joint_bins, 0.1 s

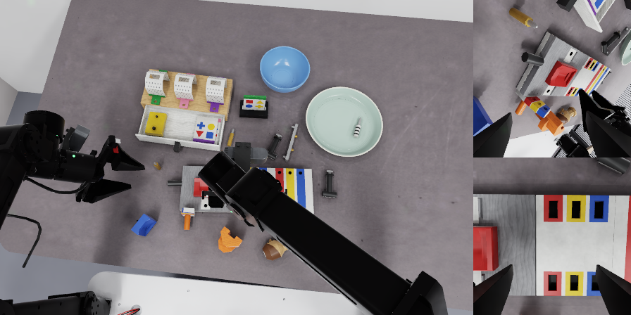R joints 52 113 91 -57 12 46, 286 0 71, 26 1 -97, 7 -100 0, 72. L joints 11 93 69 -71 45 -22, 284 237 133, 9 -71 -70, 55 -55 63, 62. Camera 144 5 763, 31 3 -95, 9 -100 0

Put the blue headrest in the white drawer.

128 128 128 128 128 128 197 130 130 126 121 122 125 172
